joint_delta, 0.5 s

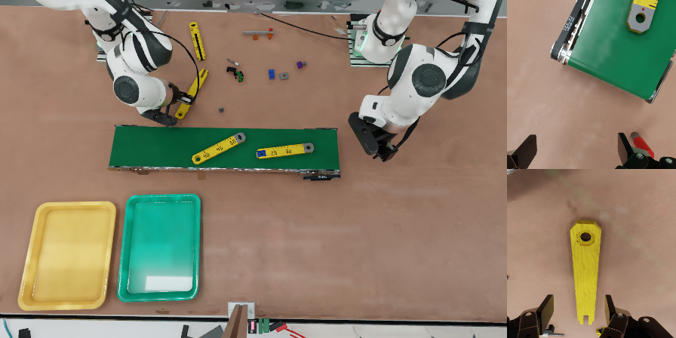R joints -26 18 58 -144 14 136 43, 263 -230 64, -47 21 -86, -37 -93 -2, 60. L joints -7 2 -9 -134 1 137 49, 487 386 157, 0 0 -100, -91 -42 0, 89. Camera 865 19 1036, -32 1 -95, -1 100 1

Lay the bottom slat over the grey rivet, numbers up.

R505499497493488508517501 L500500500500500500500501
